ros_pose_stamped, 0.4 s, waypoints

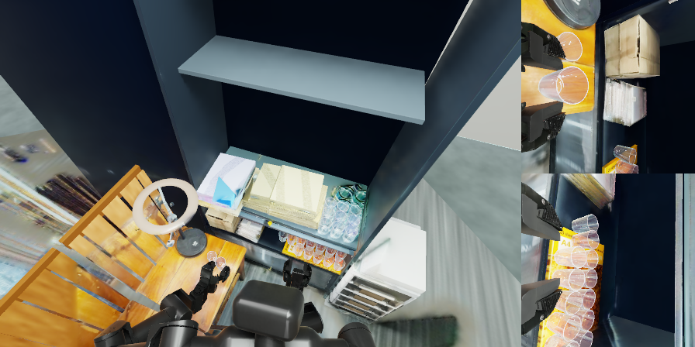R 428 -163 131, 88 -22 -42, -24 -97 2, 56. L 420 219 88, 80 -27 -54, -31 -95 0, 46. Camera -48 33 1397, 63 0 -78, 2 -100 2
right_pose: {position: {x: 0.4278, y: -0.1634, z: 0.1313}, orientation: {x: 0.837, y: -0.095, z: 0.534, w: 0.073}}
right_gripper: {position: 0.0560}
left_pose: {position: {x: 0.4198, y: 0.2188, z: 0.0876}, orientation: {x: 0.866, y: -0.139, z: 0.473, w: 0.078}}
left_gripper: {position: 0.0460}

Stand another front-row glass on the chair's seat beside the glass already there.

right_pose: {position: {x: 0.4609, y: -0.1507, z: 0.1008}, orientation: {x: 0.804, y: -0.174, z: 0.555, w: 0.121}}
right_gripper: {position: 0.0535}
left_pose: {position: {x: 0.4051, y: 0.2974, z: 0.0577}, orientation: {x: 0.872, y: -0.117, z: 0.472, w: 0.062}}
left_gripper: {position: 0.0349}
